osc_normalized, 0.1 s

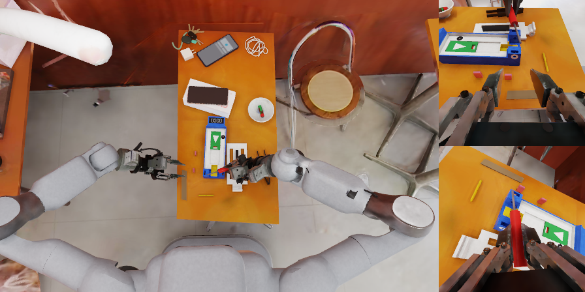R 372 -55 85, 12 61 -78, 86 33 39, 16. L 369 104 90, -3 -81 -59, -100 3 0, 39. Camera 118 -30 1391, 25 0 -97, -1 -100 0

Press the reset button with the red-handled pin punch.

[-0.060, -0.011, -0.025, 0.007, 0.046, -0.010, 1.00, 0.000, 0.000, 0.000, 0.000, 0.000, 0.000, 0.08]
